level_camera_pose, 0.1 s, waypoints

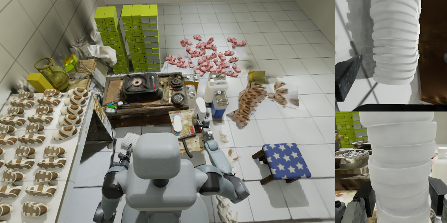R 258 1226 775, -16 2 99, 99 -1 16, 55. L -354 1506 585, 6 49 87, 16 -87 47, 101. Camera 1580, -1 84 55, 100 1 0
R564807444484502599599499516055 L411877396506549587516413547101

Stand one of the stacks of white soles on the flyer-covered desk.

R564809444483501599599499517014
